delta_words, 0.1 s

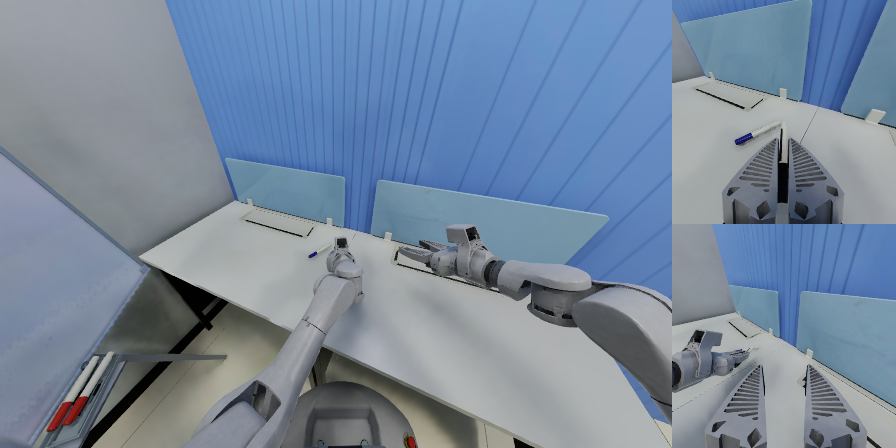R 251 434 468, -35 46 82, 92 0 39, 75. L 2 591 600, -11 53 84, 99 1 12, 16. Base. Camera 664, 0 59 81, 100 0 0

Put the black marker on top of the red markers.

R right 0 tipaway 0 open 1 L left 22 up 7 near 6 ccw 1 close 5 B500500500
